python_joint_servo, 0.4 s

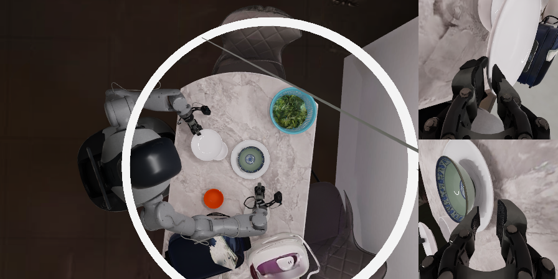R joints -48 -54 80 -48 -11 -15 76, 522 -337 76, 36 66 -66, -2 -71 -71, 21. L joints 96 -70 -78 -118 18 25 -67, 290 52 117, 20 -77 -61, 14 -59 79, 4. Camera 281 14 1975, 3 -1 -100, 95 -32 3
right.servo_j([-0.831, -0.947, 1.388, -0.841, -0.185, -0.256, 1.323])
right.gripper.move(0.021)
left.servo_j([1.669, -1.228, -1.355, -2.063, 0.307, 0.434, -1.162])
left.gripper.move(0.004)

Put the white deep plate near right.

left.servo_j([1.679, -1.342, -1.076, -2.039, 0.470, 0.458, -1.057])
left.gripper.move(0.000)
